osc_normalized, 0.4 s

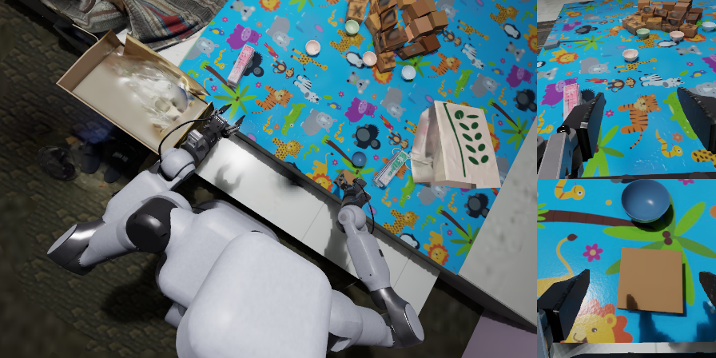R 486 -286 128, 62 -2 -79, -2 -100 0, 89. L 392 276 356, 91 -10 -39, -11 -99 -1, 58. Camera 125 89 1253, 14 -5 -99, 54 -84 11

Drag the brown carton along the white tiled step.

[0.013, 0.094, 0.348, 0.006, -0.023, 0.151, -0.51, -0.093, 0.177, -0.014, -0.001, 0.068, 0.031, -0.05]
